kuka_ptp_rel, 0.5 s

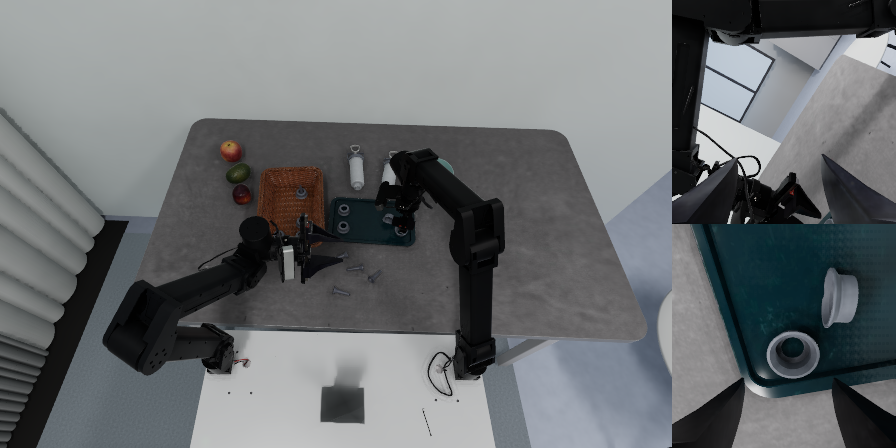R joints 19 122 104 -72 1 -55, 387 -173 73, -2 -2 -100, 96 -27 -2, 50. L joints -29 72 27 45 62 61, 201 20 238, -1 -100 -1, -51 1 -86, 47. Camera -185 22 953, 54 0 -84, 2 -100 1

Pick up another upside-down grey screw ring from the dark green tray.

R: PTP_REL {A1 -0.11, A2 1.43, A3 -5.14, A4 6.32, A5 0.00, A6 -0.12}
R: GRIP(52.3)
L: GRIP(48.2)
